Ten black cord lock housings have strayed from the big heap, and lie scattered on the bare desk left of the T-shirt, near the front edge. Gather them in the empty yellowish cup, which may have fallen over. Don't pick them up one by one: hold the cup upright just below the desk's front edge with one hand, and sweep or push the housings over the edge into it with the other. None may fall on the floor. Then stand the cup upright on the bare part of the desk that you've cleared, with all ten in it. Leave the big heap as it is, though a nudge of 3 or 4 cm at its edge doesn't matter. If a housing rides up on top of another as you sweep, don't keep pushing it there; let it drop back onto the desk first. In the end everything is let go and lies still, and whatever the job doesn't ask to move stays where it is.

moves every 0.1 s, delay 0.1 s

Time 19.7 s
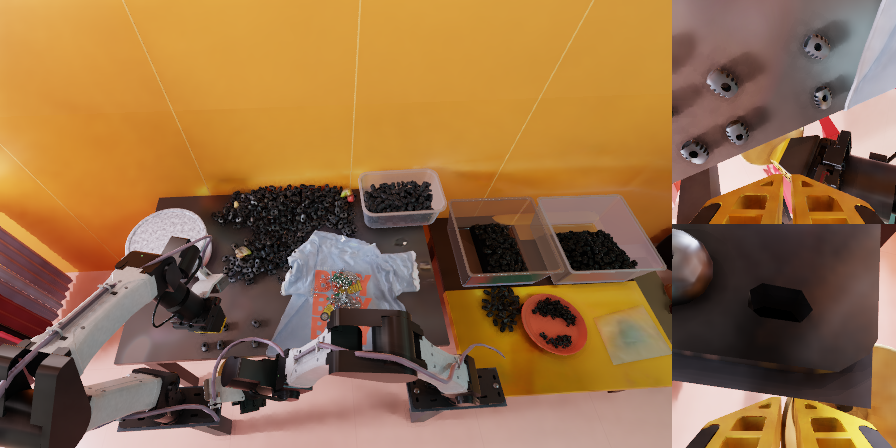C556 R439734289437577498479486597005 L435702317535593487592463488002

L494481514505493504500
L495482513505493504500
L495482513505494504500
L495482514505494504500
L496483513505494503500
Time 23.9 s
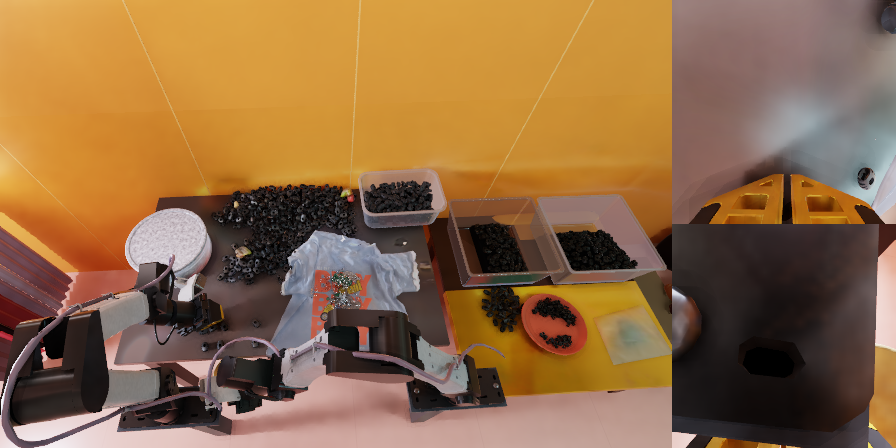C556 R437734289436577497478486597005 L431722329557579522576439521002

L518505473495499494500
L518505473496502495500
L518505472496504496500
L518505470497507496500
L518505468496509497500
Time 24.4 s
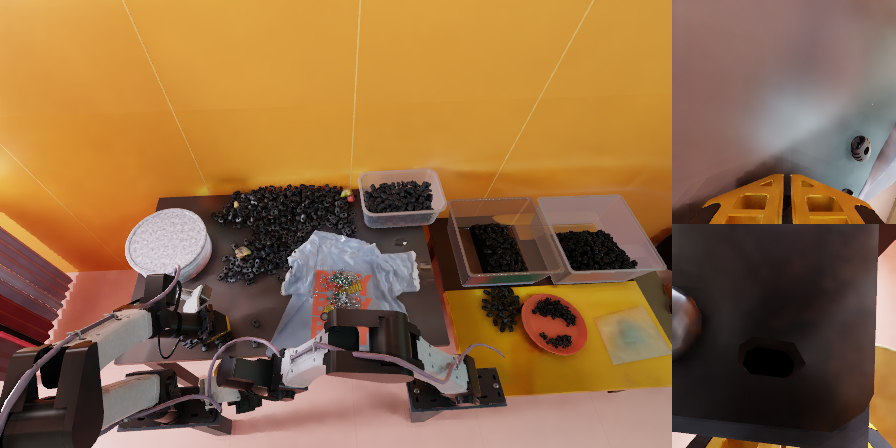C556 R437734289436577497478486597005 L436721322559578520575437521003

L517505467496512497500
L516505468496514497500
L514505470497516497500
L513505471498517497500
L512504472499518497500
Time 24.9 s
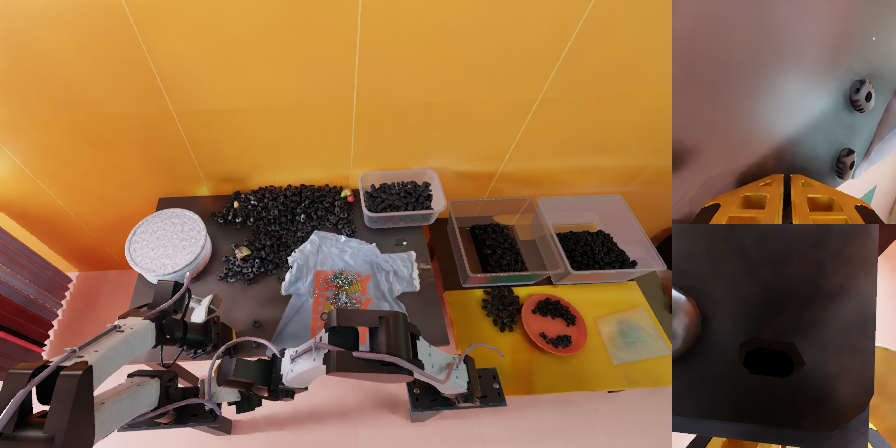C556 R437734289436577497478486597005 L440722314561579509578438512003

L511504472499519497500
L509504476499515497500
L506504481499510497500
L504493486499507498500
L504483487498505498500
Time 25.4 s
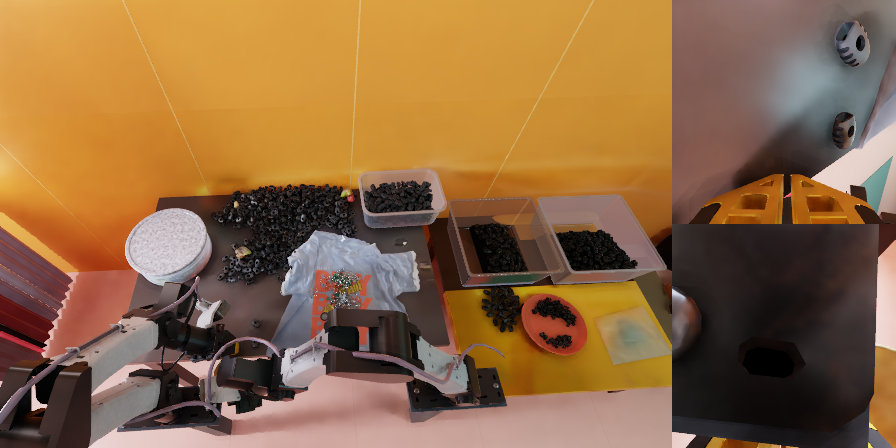C556 R437734289436577497478486597005 L442722308562578499578438503003

L500471501501505503500
L495465515503505508500
L494476514504505508500
L490480516503505512500
L487481513501506515500
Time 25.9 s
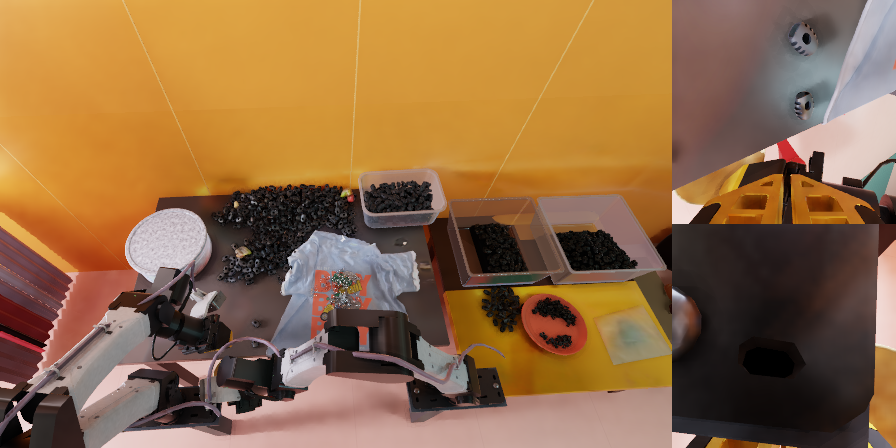C556 R437734289436577497478486597005 L440709311555583497583445502003

L489484514502505514500
L489488513502505513500
L489491508500504512500
L490490509500504511500
L492492508500504510500
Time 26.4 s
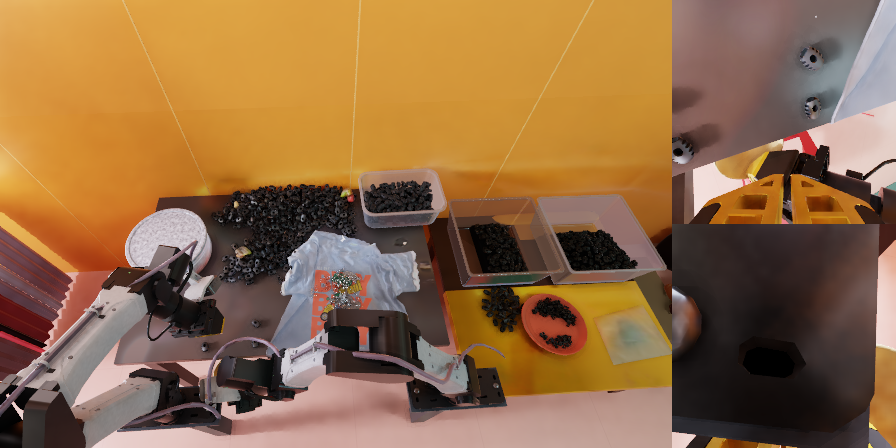C556 R437734289436577497478486597005 L435701316541591497591459499003

L494495506499504508500
L495497504499503507500
L496497503499503506500
L497497503499503505500
L497497504499503505500
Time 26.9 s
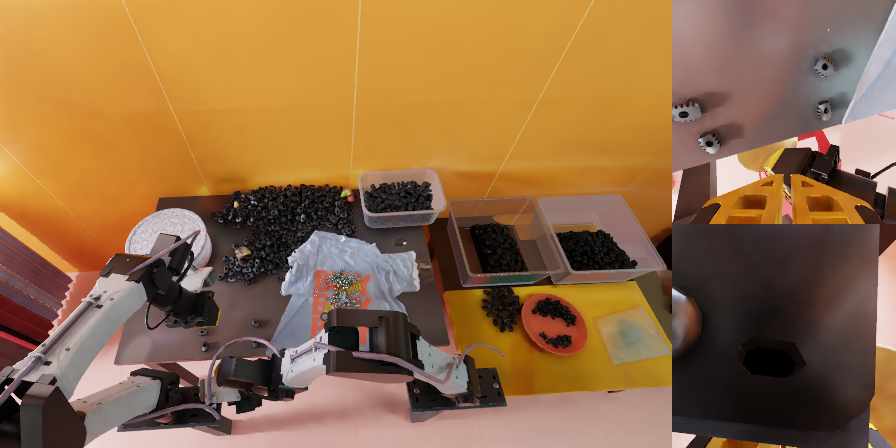C556 R437734289436577497478486597005 L433698319533594497594467497003

L498497503499503505500
L499499502499503504500
L500501500499502503500
L500503499498502502500
L501503499
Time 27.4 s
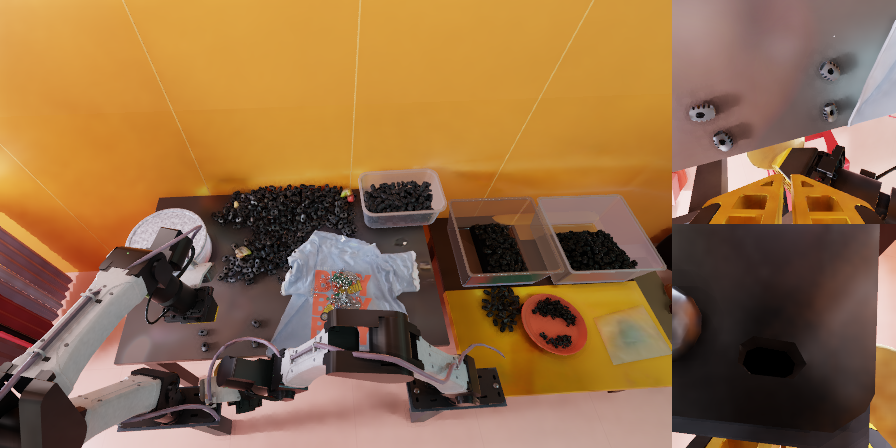C556 R437734289436577497478486597005 L432696320529596497596471496003

L502503499
L502503499
L501502499
hold
hold
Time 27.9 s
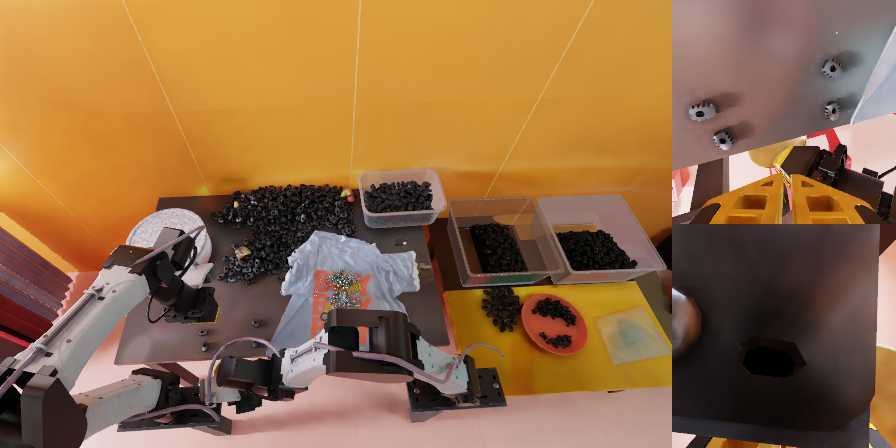C556 R437734289436577497478486597005 L432697320528596495596472496003

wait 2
L498502499499497502500
L496503499497494504500
L491506499495488508500
L487509498493484511500
L485510499492481513500
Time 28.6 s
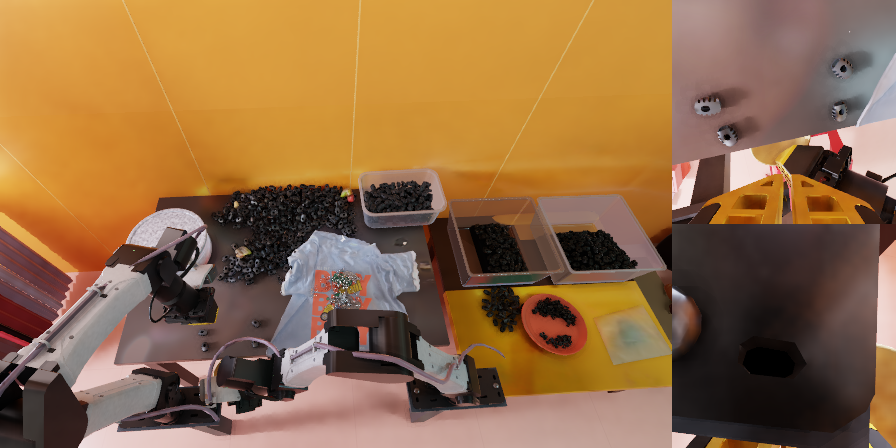C556 R437734289436577497478486597005 L430698320523597492597477504003

L484511498491479515500
L483510499491478515500
L483510499492478516500
L484509500492478516500
L484510499492478516500
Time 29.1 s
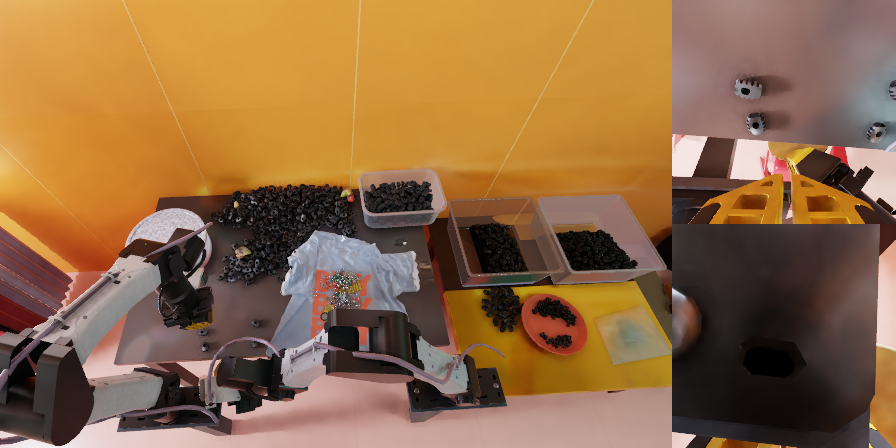C556 R437734289436577497478486597005 L426703318509598483596497529003

L484509500492478516500
L484509499492478517500
L484509499493478517500
L483509498493478517500
L483509497493478517500
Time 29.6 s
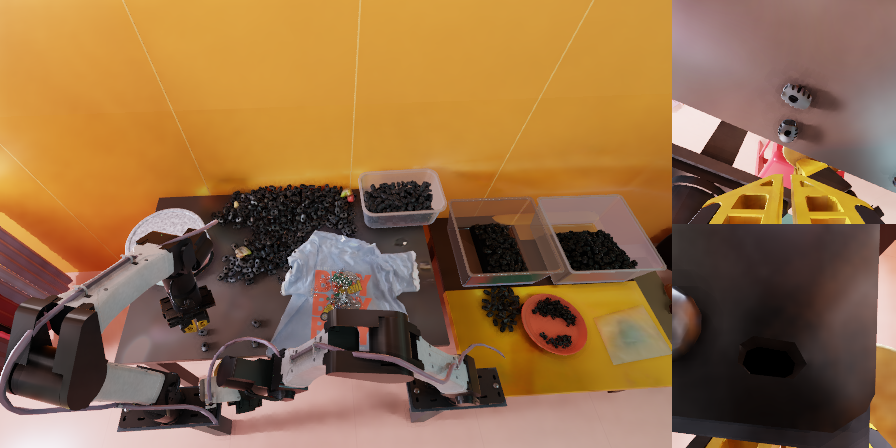C556 R437734289436577497478486597005 L421707318495596471584519550003

L483509498492478517500
L483509497492477517500
L482509498493477517500
L482509497493477517500
L482509497493477517500
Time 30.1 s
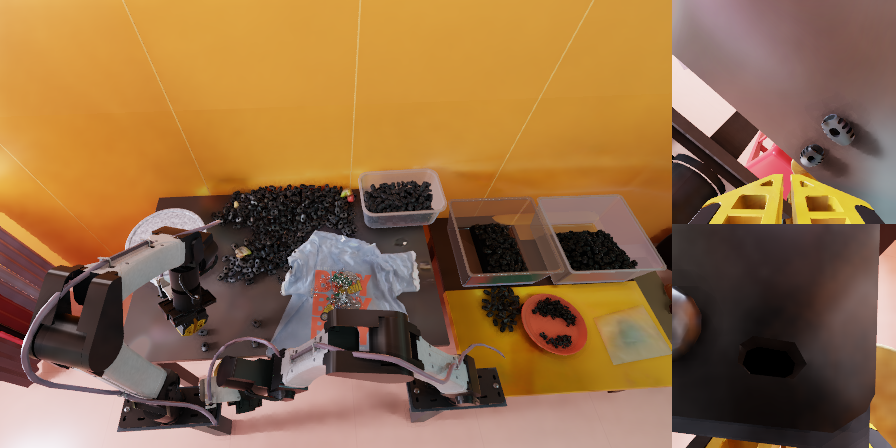C556 R437734289436577497478486597005 L416711317486589457564541565003

L482509496492478517500
L482509496492478518500
L483509496492478518500
L483508495492478518500
L486515496495483514500
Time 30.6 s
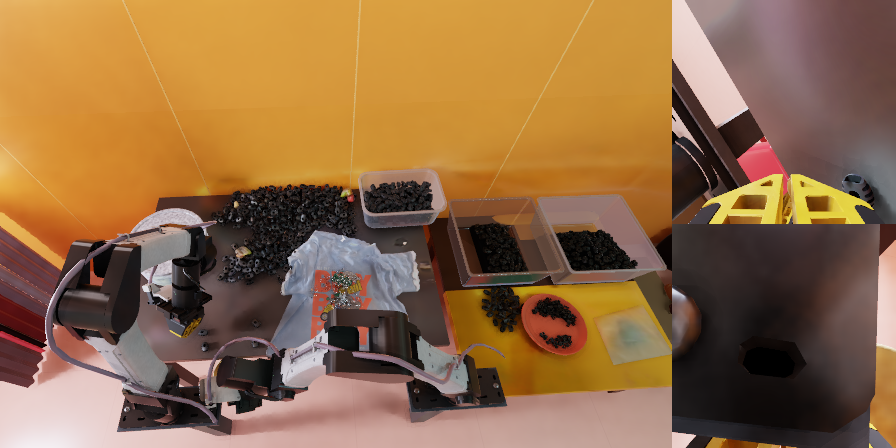C556 R437734289436577497478486597005 L411714316483580442537560571003

L489521497497488511500
L492521497499493507500
L494517494498495505500
L497510490498492503500
L500507485497487503500
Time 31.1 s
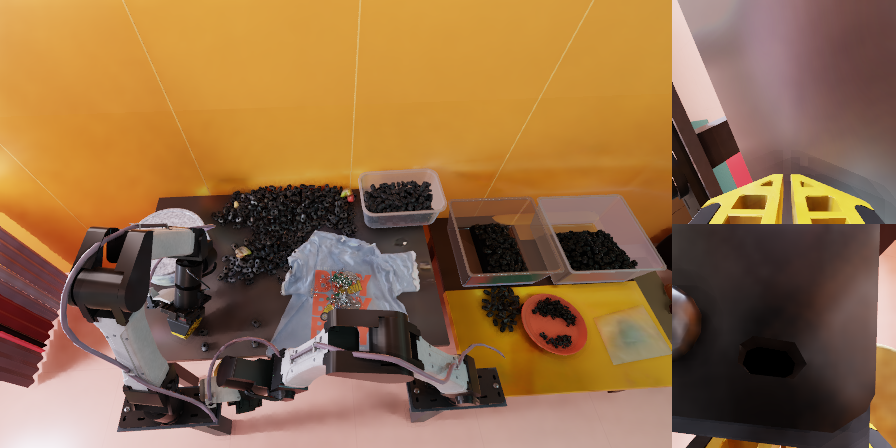C556 R437734289436577497478486597005 L410721318482578440526562574003

L503505482497483502500
L506504481497481501500
L508504482497479500500
L510503483497479500500
L511503485498479500500
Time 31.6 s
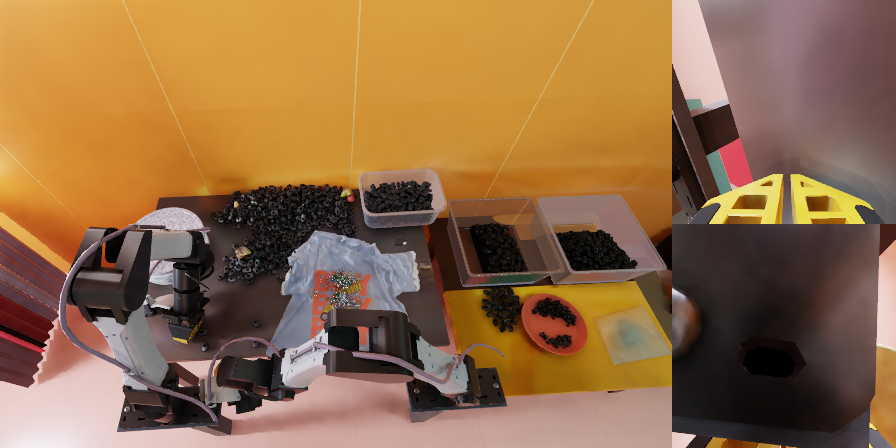C556 R437734289436577497478486597005 L412721314491577437512564576003

L513502485499478500500
L515502485499478500500
L516501487499478499500
L520501488499478499500
L523501488500478499500
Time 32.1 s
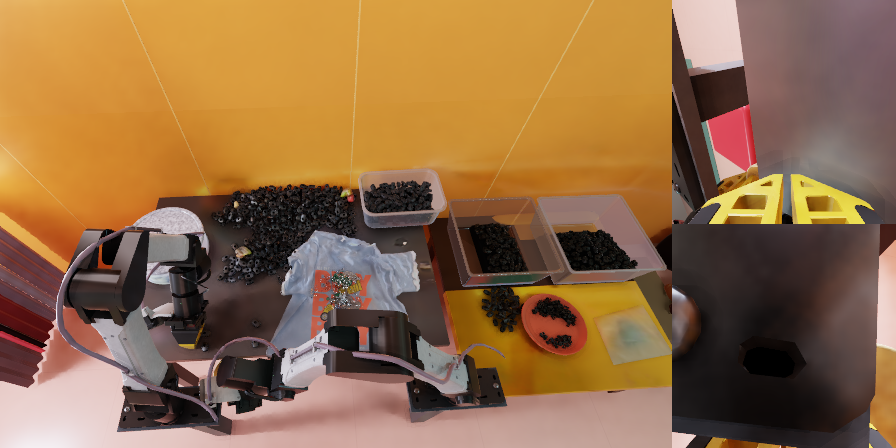C556 R437734289436577497478486597005 L416721311503576435496565576003

L527501490500479499500
L530501491500480499500
L532501494499486499500
L532501495499490498500
L530501497499497498500
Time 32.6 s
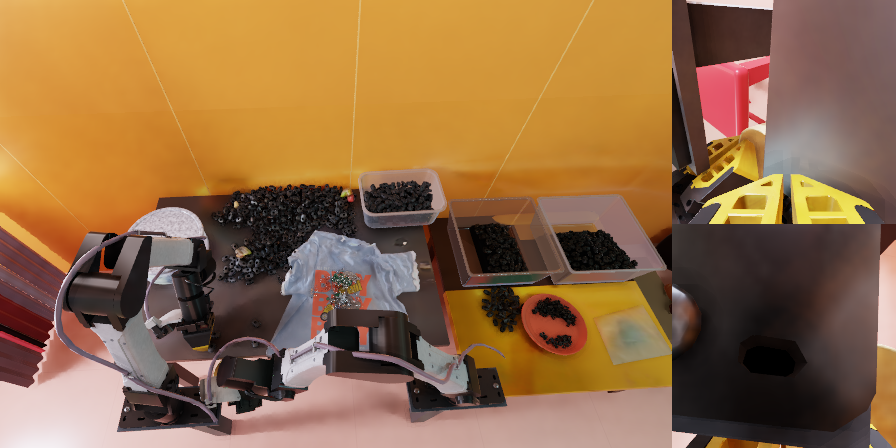C556 R437734289436577497478486597005 L425722310512577438484564575002

L529501499499502499500
L525501500499507499500
L520501499498509499500
L511489497498505499500
L506476496
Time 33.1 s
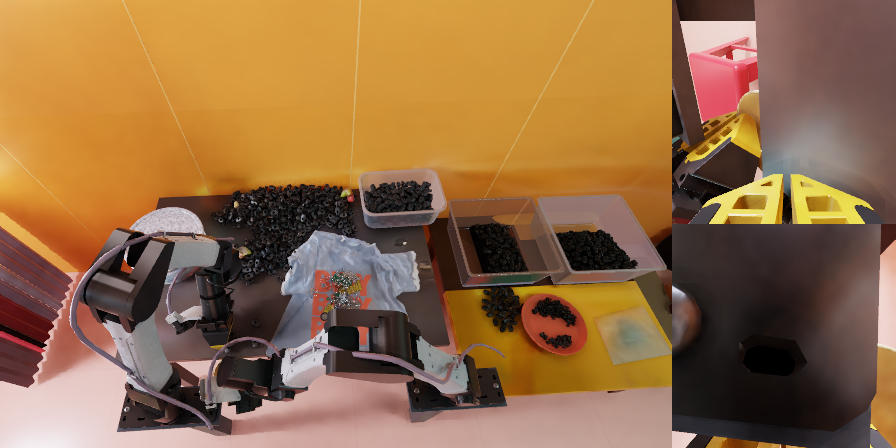C556 R437734289436577497478486597005 L434721311505577437494564577002

L502476499502506495500
L503480504508512491500
L502486503510517488500
L500489502510520488500
L498491501510522488500
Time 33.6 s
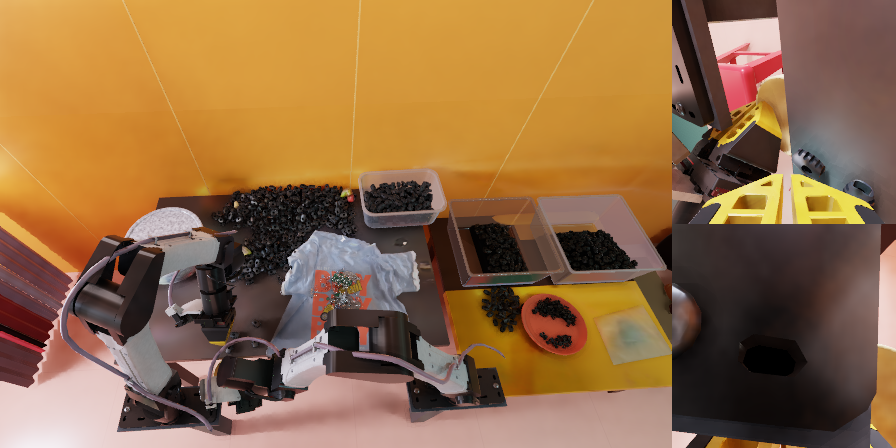C556 R437734289436577497478486597005 L435713312504581442509558581002

L497492501510523489500
L496493500510523489500
L495494500511524489500
L495495499511524489500
L495496497510524490500
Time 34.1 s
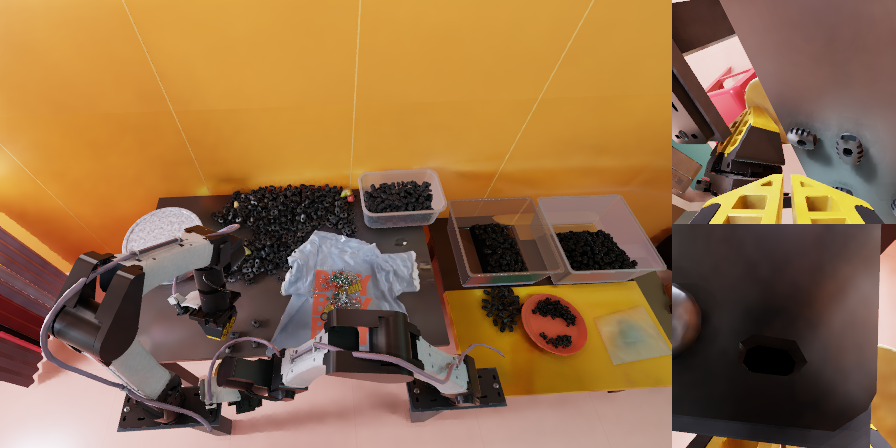C556 R437734289436577497478486597005 L436709314503589454540541582002

L495497497509524490500
L495497498509524490500
L495497498510524490500
L495497498510525490500
L495496497510525490500
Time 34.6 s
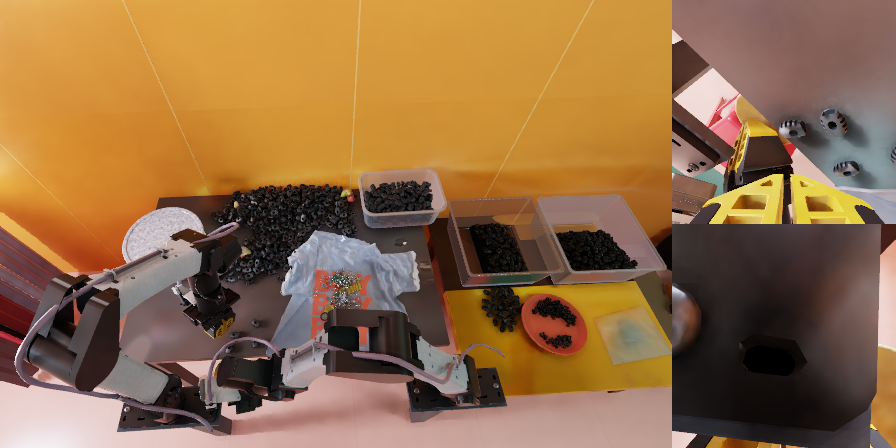C556 R437734289436577497478486597005 L435707316504594467566522572002

L495497498509525490500
L496497498509525490500
L496498498510525490500
L496498498510524490500
L496498498510524490500
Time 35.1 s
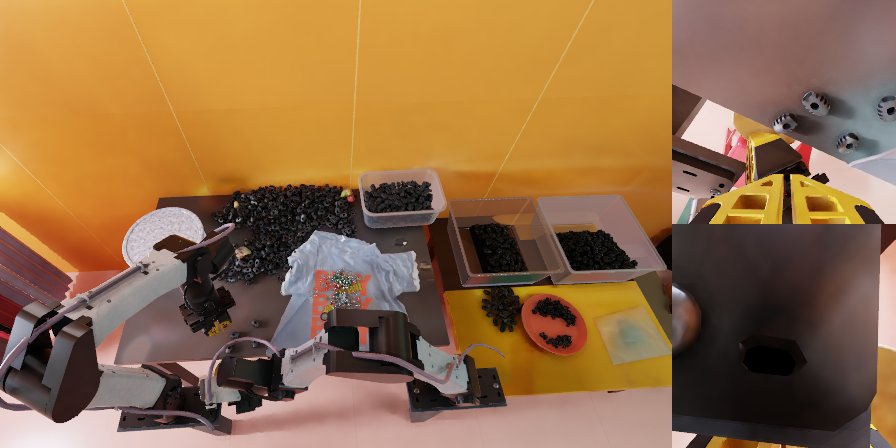C556 R437734289436577497478486597005 L435703316509597479586503550002

L496498499509524490500
L496498499509524489500
L497498499509524488500
L499498498509524488500
L501498498509524487500
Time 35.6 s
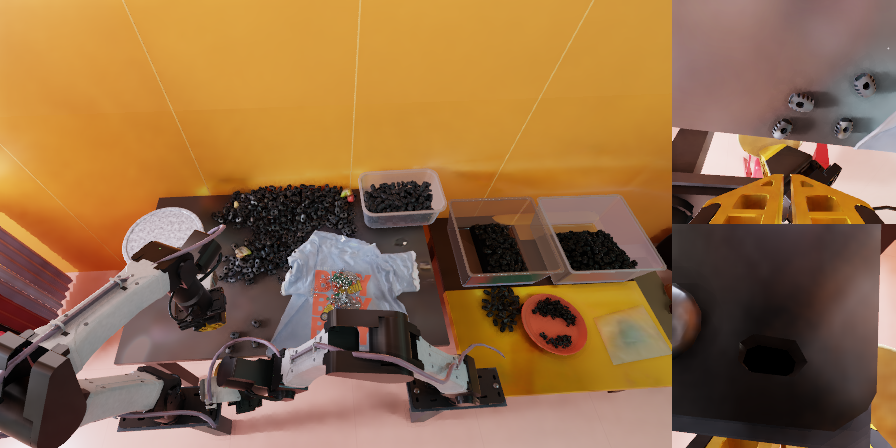C556 R437734289436577497478486597005 L434701318516598489596487524002

L501498498509524487500
L502499497508521489500
L502499497507519490500
L502502496504513492500
L502503496502508494500
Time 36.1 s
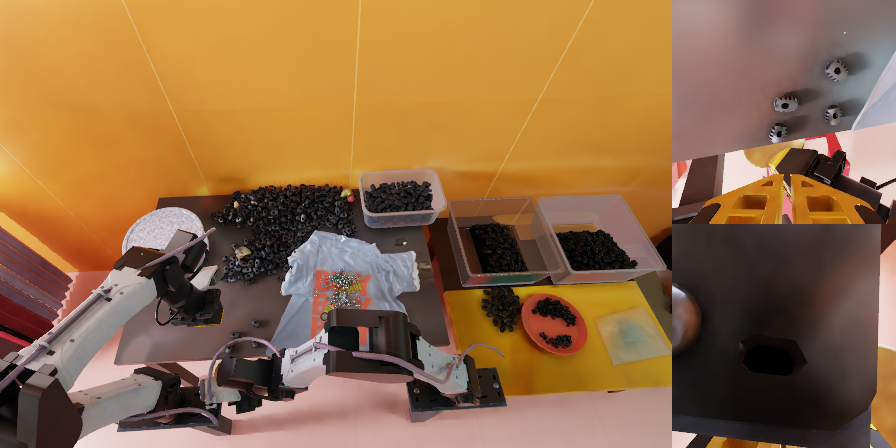C556 R437734289436577497478486597005 L434698319525597495597475498002

L502504495500504496500
L501504496500502497500
L501504496500501497500
L501504496
L501503497
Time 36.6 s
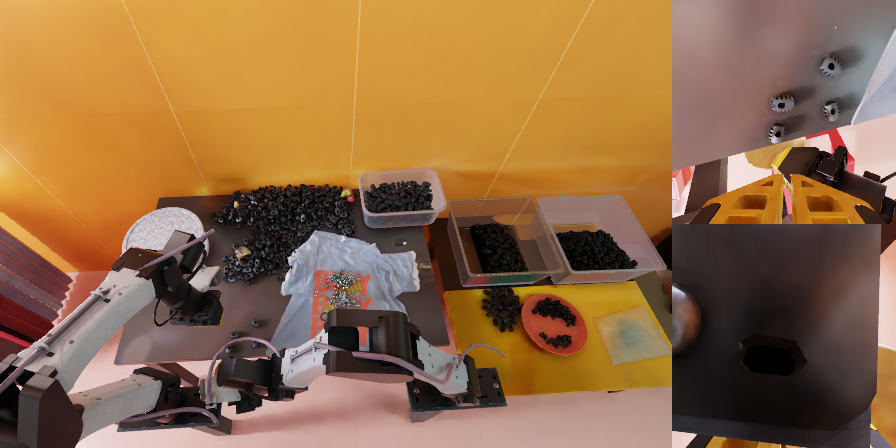C556 R437734289436577497478486597005 L434699319527596494596473495002

L501502498
hold
hold
hold
hold
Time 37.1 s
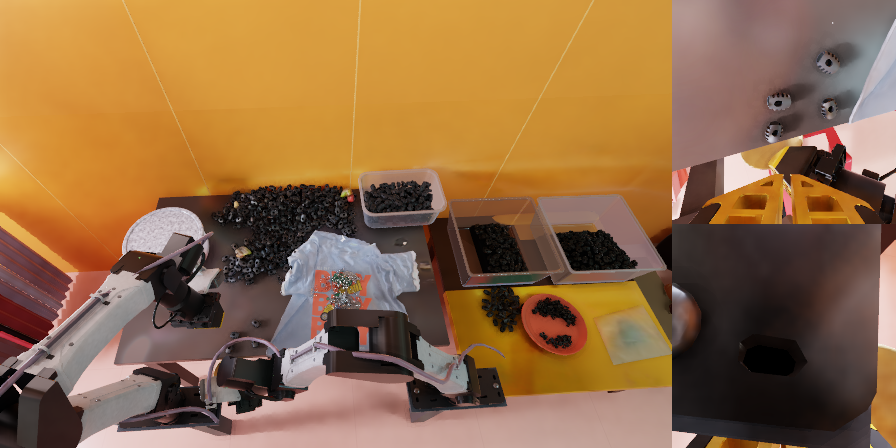C556 R437734289436577497478486597005 L435699318528596494596471494002

L502505504500500497500
L504509508499501494500
L507517510498504489500
L511523510496506484500
L514526510496508481500
L517525510496509479500
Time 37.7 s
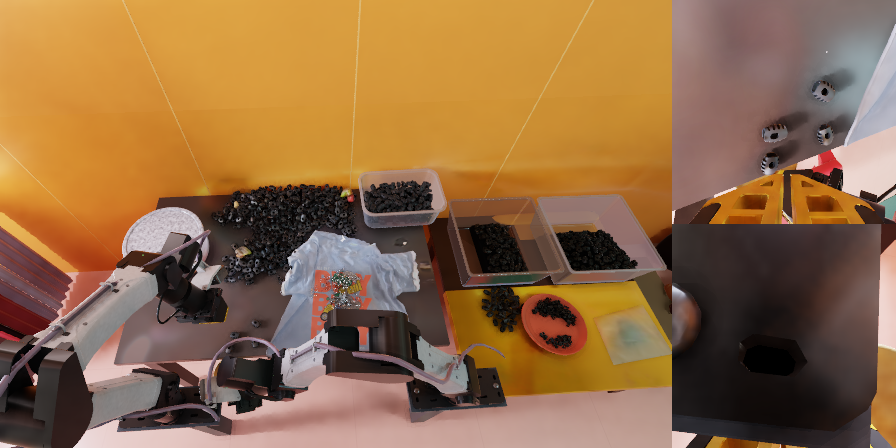C556 R437734289436577497478486597005 L436707324541591494591458493002

L518524509497509478500
L519523509498509477500
L515524504498507482500
L512524500498506488500
L508519497498504493500
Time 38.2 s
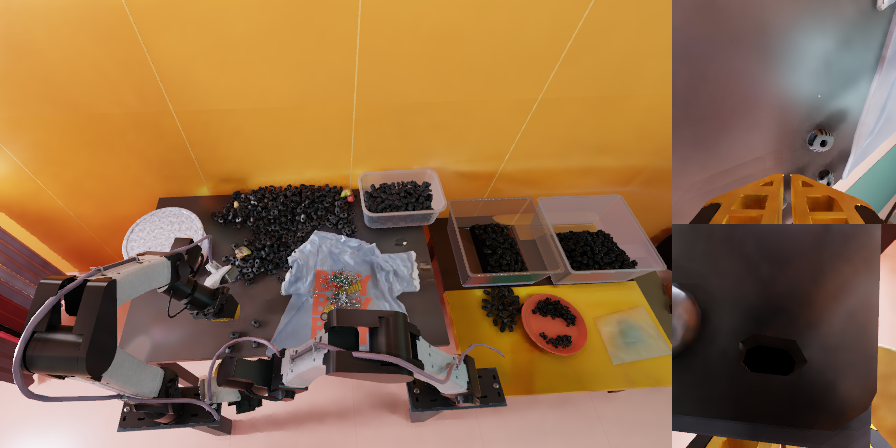C556 R437734289436577497478486597005 L441718329560579489578439487002

L505515497498502496500
L503509490498501497500
L503505483498501498500
L504503477
L503503473
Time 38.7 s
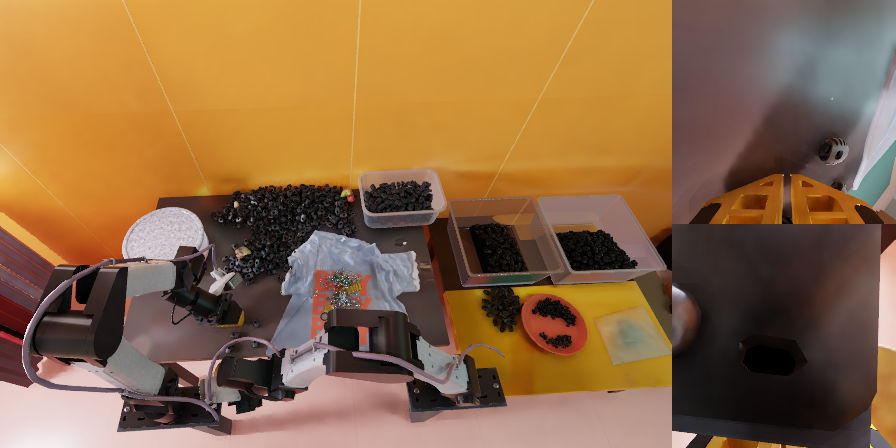C556 R437734289436577497478486597005 L443722325564576488575435486002

L503503472
L504503472498502502500
L503503473498501502500
L502503473498500503500
L501503474497499503500
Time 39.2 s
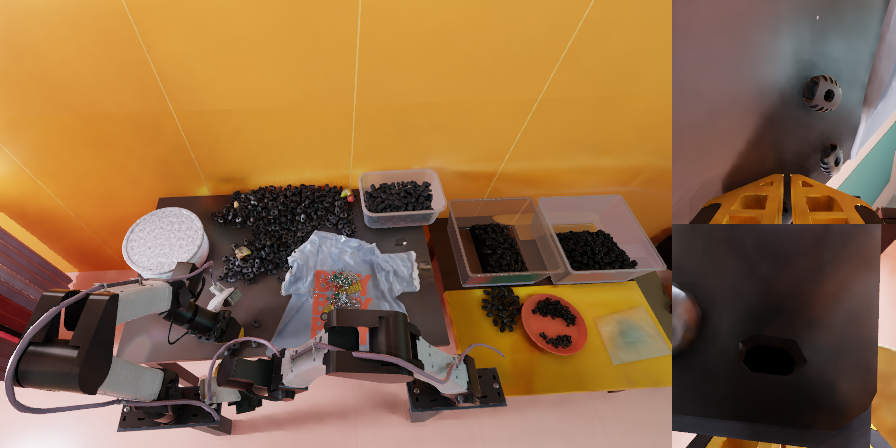C556 R437734289436577497478486597005 L444722315565575488574434484002

L501503476497499503500
L500504480497499503500
L500504483498499503500
L499504487498499503500
L499504490497499503500
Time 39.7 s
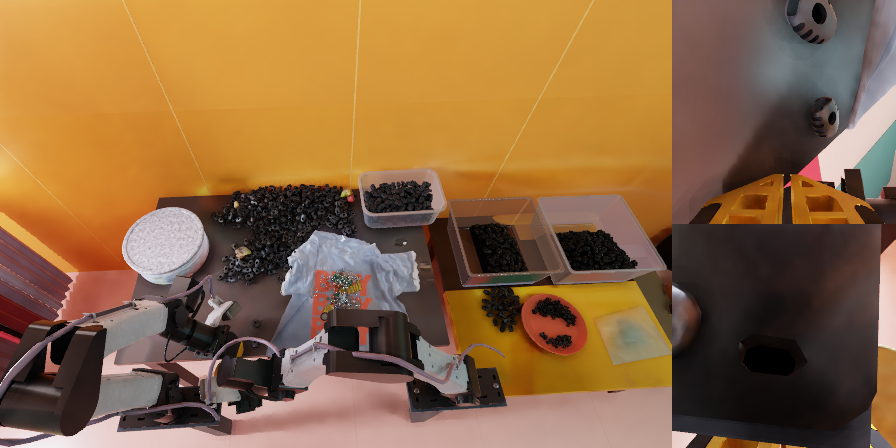C556 R437734289436577497478486597005 L445722308565575489574434485002

L498493494497499503500
L498483496497500503500
L498475505499498509500
L498472519503497514500
L497474524504494520500
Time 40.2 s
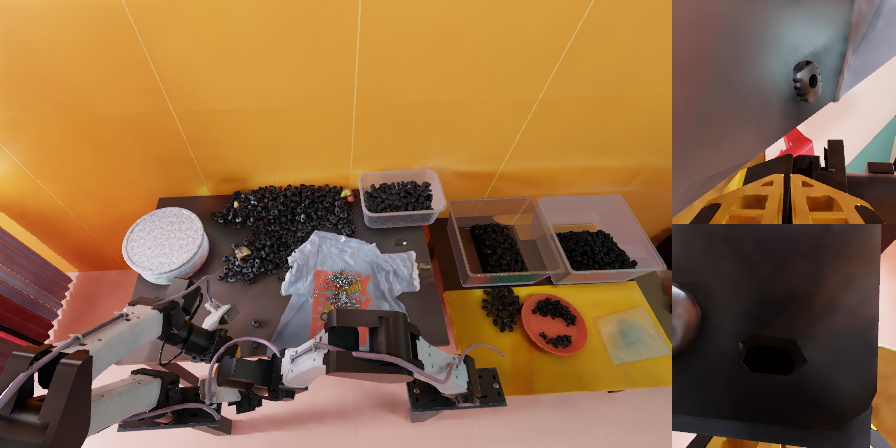C556 R437734289436577497478486597005 L445715306561578487577438486002

L494479523502492523500
L492482522501490525500
L491483523501489525500
L492486521502489523500
L492489518502490520500
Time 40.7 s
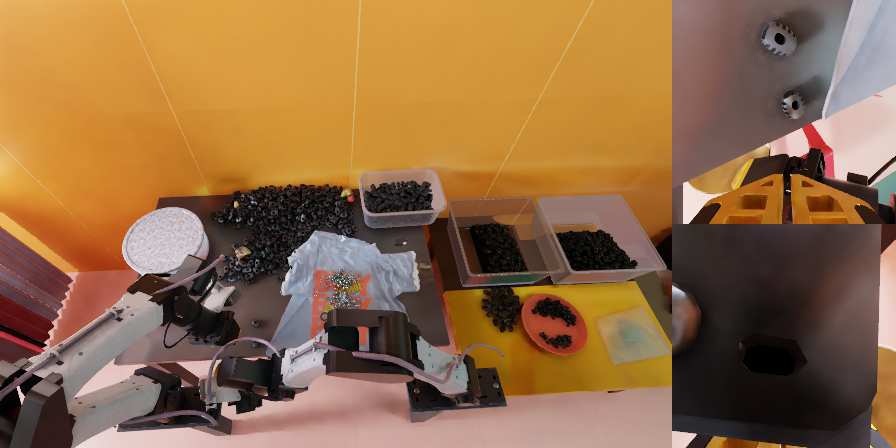C556 R437734289436577497478486597005 L444707313539592492591460489002

L493493513501492514500
L494496510501494509500
L496497507501497506500
L498496505501498505500
L499496505501499504500
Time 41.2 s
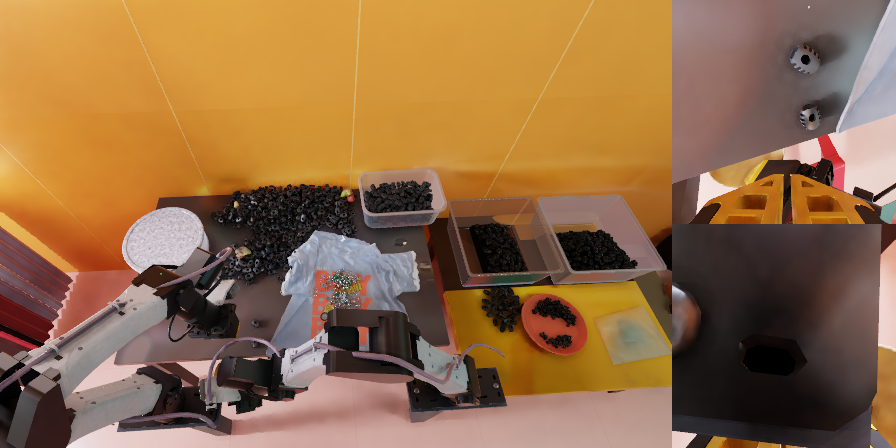C556 R437734289436577497478486597005 L442707315531595494595469494002

L499496505501499503500
L499497504
L500498502
hold
hold
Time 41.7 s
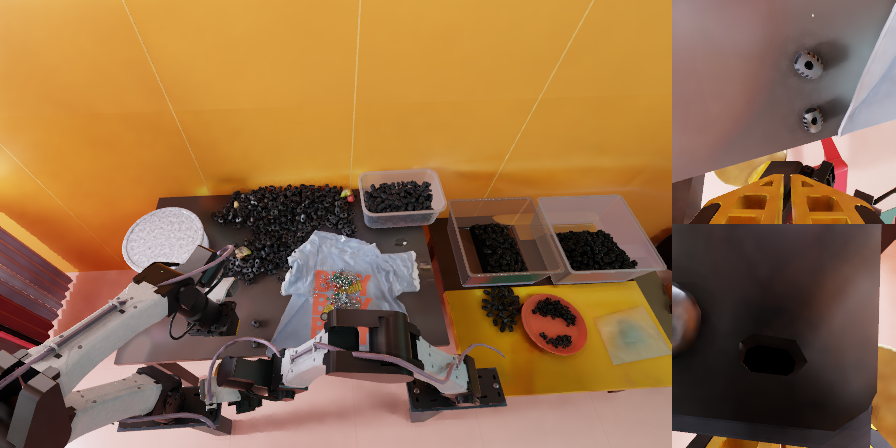C556 R437734289436577497478486597005 L442706316529596495596471495002

hold
hold
R505500500500503500496 L505502504499503498500
R510500501499506500496 L509504508498505495500
R517498502499510501496 L516508513497510490500
R519493502499514503496 L523509517498514485500
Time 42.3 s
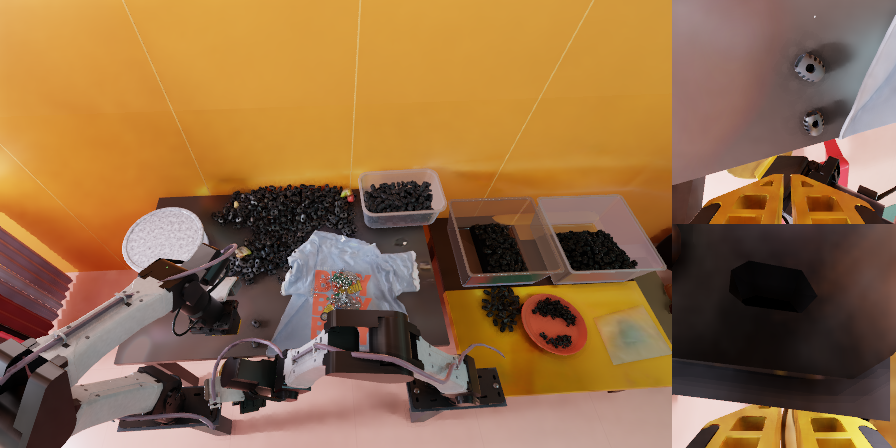C556 R442738290439579499482487597005 L443708318529595491595471493002

R515486501500514504496 L527509519498517482500
R509479500500513506496 L529508518498519480500
R500477501500509507496 L530507519498519478500
R496479501500506506496 L530507519498519477500
R493481500500504505496 L530506519498519477500
